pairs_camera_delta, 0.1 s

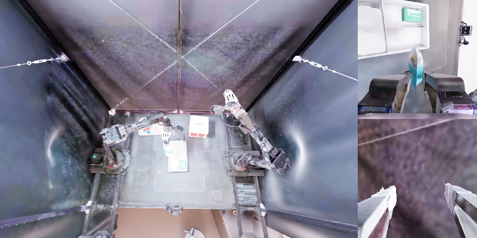R 307 -153 968, -4 -57 82, -47 -72 -52, 46. L -86 174 1084, 7 86 51, -2 51 -86, 14. Camera 1256, 1 -42 -91

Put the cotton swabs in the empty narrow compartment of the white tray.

R: position x=+0 y=+0 z=+0 rotation rx=-0.1 ry=+0.0 rz=-0.1 grip=+1 | L: position x=+32 y=+53 z=+21 rotation rx=-8.4 ry=-2.9 rz=+1.9 grip=-14
